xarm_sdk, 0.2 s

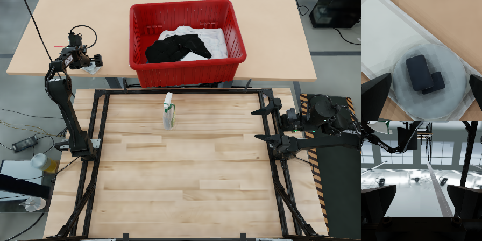R 2 -236 336, 0 100 -6, -100 0 -2, 80. L 519 534 25, 47 6 -88, 14 -99 0, 79. Camera -297 25 1002, 43 -1 -90, -1 -100 0
right.set_servo_cartesian([2.0, -236.0, 336.1, -160.4, 86.6, -70.5])
right.set_gripper_position(850)
left.set_servo_cartesian([519.1, 534.4, 24.6, 179.9, -28.4, 7.9])
left.set_gripper_position(839)

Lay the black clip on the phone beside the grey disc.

left.set_servo_cartesian([519.1, 534.1, 30.9, 179.8, -28.3, 11.1])
left.set_gripper_position(850)
